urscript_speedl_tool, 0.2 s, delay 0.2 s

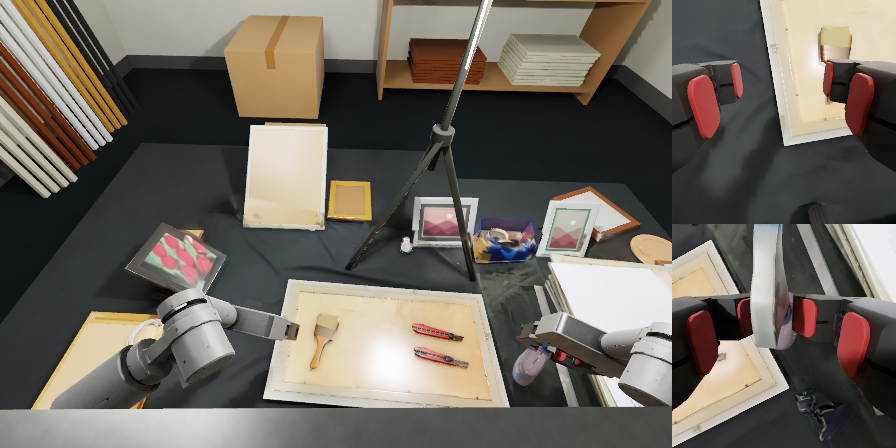R 561 850 316, 20 93 31, 84 1 -55, 14. L -173 832 373, 10 93 35, 96 0 -28, 106. Base. Camera 1019, 0 74 67, 100 0 0

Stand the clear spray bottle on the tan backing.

speedl(in_tool([-0.077, -0.228, -0.059, 0.14, -0.08, -0.36]), a=5) # right
rq_move(243) # right
speedl(in_tool([0.000, 0.000, 0.000, 0.00, 0.00, 0.00]), a=5) # left
rq_move(0) # left
set_base([0.000, 0.000, 0.00])
